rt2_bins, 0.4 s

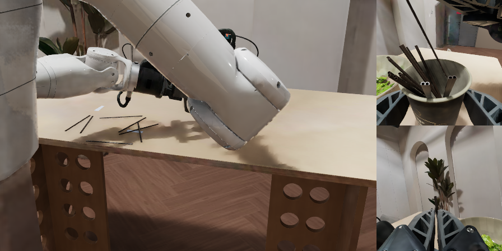R 524 -185 223, 75 64 15, 66 -73 -15, 3. L 512 -198 104, 44 -86 -25, -89 -46 0, 63. Camera -513 -510 450, 88 29 -38, 31 -95 0

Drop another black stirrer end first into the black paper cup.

0 127 127 117 128 128 128 252 128 128 128 128 128 128 88
